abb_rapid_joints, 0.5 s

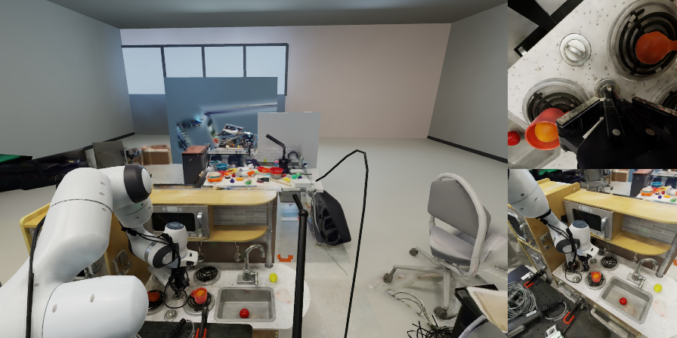R joints 22 57 -12 -106 44 161 7, 581 74 28, 4 8 -100, 56 82 9, 8. Camera -281 -329 884, 95 7 -30, 8 -100 0
MoveAbsJ [21.7,57.2,-11.9,-106.3,44.3,161.2,6.8], vmax, fine, tool0;
g_MoveTo 7.7;

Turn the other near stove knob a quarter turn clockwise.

MoveAbsJ [10.2,55.4,-1.5,-109.1,35.1,167.4,-26.1], vmax, fine, tool0;
g_MoveTo 3.4;
